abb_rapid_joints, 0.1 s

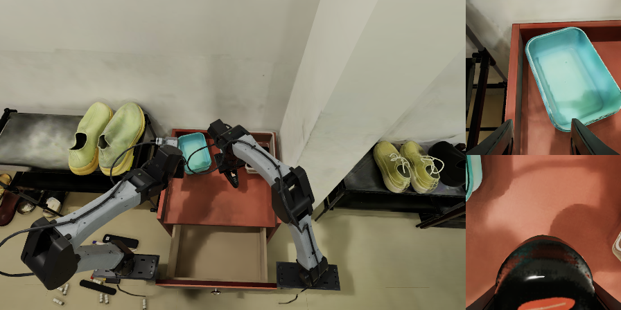R joints 40 126 112 -69 2 18, 354 -21 462, 11 5 -99, 37 -93 0, 49. L joints -34 74 52 -24 -25 -23, 334 173 542, 75 1 -66, 0 -100 -1, 41. Camera -103 -37 1345, 50 0 -86, 5 -100 2
T_ROB_R: MoveAbsJ [40.0,126.2,112.1,-69.3,1.7,18.2], vmax, fine, tool0;
T_ROB_R: g_MoveTo 49.5;
T_ROB_L: MoveAbsJ [-33.9,74.4,51.7,-23.8,-25.4,-23.4], vmax, fine, tool0;
T_ROB_L: g_MoveTo 41.5;

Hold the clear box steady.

T_ROB_R: MoveAbsJ [40.1,124.8,112.3,-69.7,2.5,18.2], vmax, fine, tool0;
T_ROB_R: g_MoveTo 45.4;
T_ROB_L: g_MoveTo 40.1;
